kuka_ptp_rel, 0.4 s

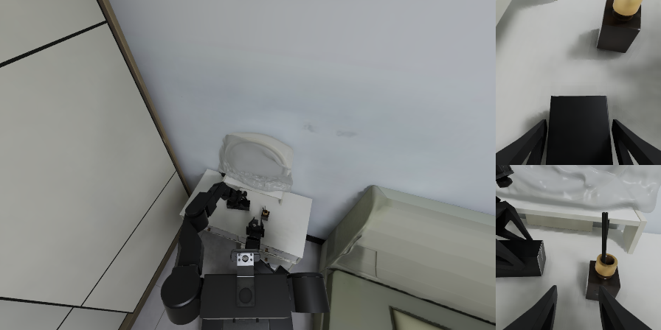R joints -5 4 51 -96 9 -61 30, 411 -65 88, 95 -20 -23, -19 -98 3, 39. L joints 67 -6 -83 25 18 -68 15, 540 11 43, -10 -71 -70, -99 14 0, 62. Camera -78 -11 1206, 63 0 -78, -1 -100 -1

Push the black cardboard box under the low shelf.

R: PTP_REL {A1 0.80, A2 -2.54, A3 -4.82, A4 6.27, A5 -10.82, A6 -1.95, A7 -13.88}
R: GRIP(84.7)
L: PTP_REL {A1 0.14, A2 -0.43, A3 0.19, A4 0.84, A5 0.31, A6 0.05, A7 -0.52}
L: GRIP(85.3)
